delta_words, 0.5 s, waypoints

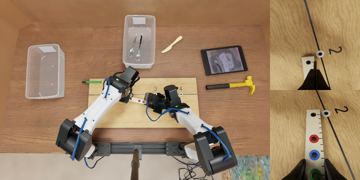R 51 872 108, -73 67 16, 24 3 97, 26. L -65 816 147, 3 100 4, 27 -5 96, 4. Camera 919, -2 98 20, 100 2 0

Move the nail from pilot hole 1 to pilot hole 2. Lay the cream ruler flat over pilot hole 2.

R left 2 down 2 away 4 tipaway 1 tipleft 1 close 26 L right 2 away 2 tipaway 0 close 4
